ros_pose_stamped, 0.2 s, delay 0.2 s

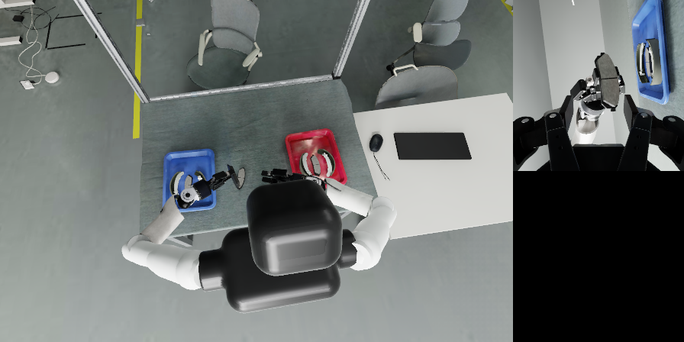R 348 -7 210, 32 94 -6, -12 -2 -99, 57. L 384 132 189, 47 -85 -21, 0 24 -97, 37. Camera -34 47 1260, 36 -2 -93, -11 -99 -2
right_pose: {position: {x: 0.3476, y: -0.0072, z: 0.2105}, orientation: {x: -0.711, y: 0.157, z: -0.076, w: 0.682}}
right_gripper: {position: 0.0571}
left_pose: {position: {x: 0.3838, y: 0.1323, z: 0.1885}, orientation: {x: -0.150, y: 0.764, z: -0.597, w: 0.192}}
left_gripper: {position: 0.0375}

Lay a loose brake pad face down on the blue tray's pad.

right_pose: {position: {x: 0.3761, y: -0.0359, z: 0.2213}, orientation: {x: -0.730, y: 0.134, z: 0.027, w: 0.669}}
right_gripper: {position: 0.0583}
left_pose: {position: {x: 0.3957, y: 0.1841, z: 0.1682}, orientation: {x: -0.109, y: 0.853, z: -0.478, w: 0.178}}
left_gripper: {position: 0.0000}
